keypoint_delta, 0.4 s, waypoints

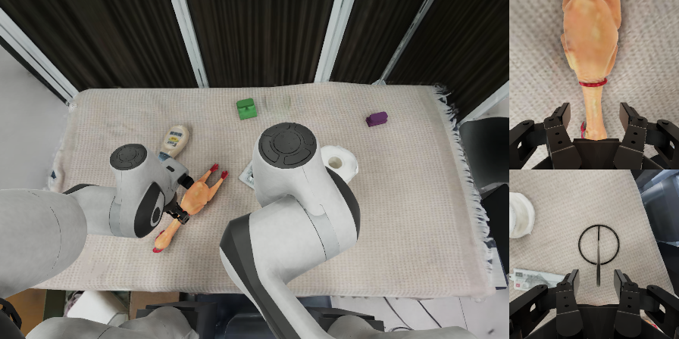R 30 626 168, 0 100 2, -45 2 -90, 42. L -258 806 213, -1 100 -8, 81 -4 -58, 58. Camera 888, -3 92 40, 100 3 0

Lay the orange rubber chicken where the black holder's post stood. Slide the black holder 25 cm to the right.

R498537500501501496501499496 L497556500506499497499501502
